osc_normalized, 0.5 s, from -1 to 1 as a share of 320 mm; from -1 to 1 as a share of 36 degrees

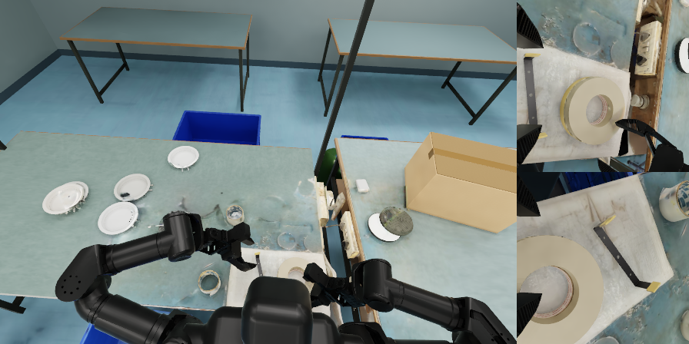R 219 -119 84, 21 52 -83, 91 -42 -2, 78. L 304 64 168, 11 -66 -74, -98 -17 1, 79. Camera -65 49 1087, 65 2 -76, 6 -100 3

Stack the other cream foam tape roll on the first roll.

[-0.017, -0.212, 0.147, 0.005, -0.010, 0.003, -0.71, 0.000, 0.000, 0.000, 0.000, 0.000, 0.000, -0.69]
